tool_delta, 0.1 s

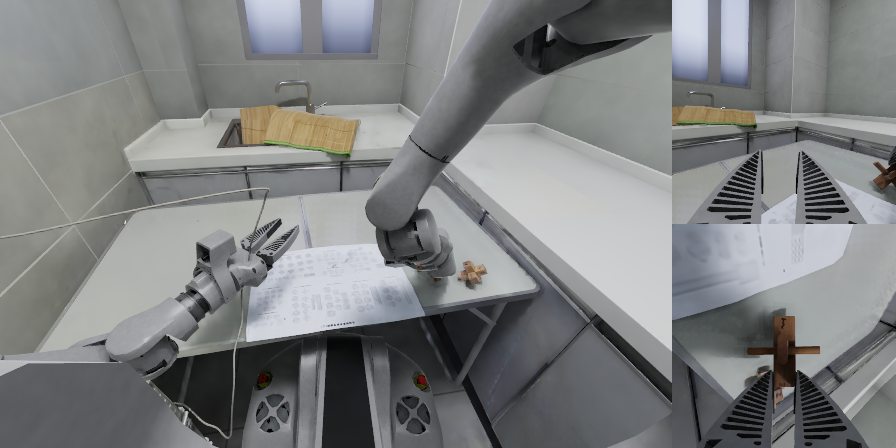R 287 484 503, 53 66 53, -9 -58 81, 27. L -115 385 508, 51 -2 86, 86 -2 -52, 45. Base. Camera 554, 0 59 81, 100 -1 0

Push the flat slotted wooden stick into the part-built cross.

R501497502500500500473 L500500500500500500501 B500500500
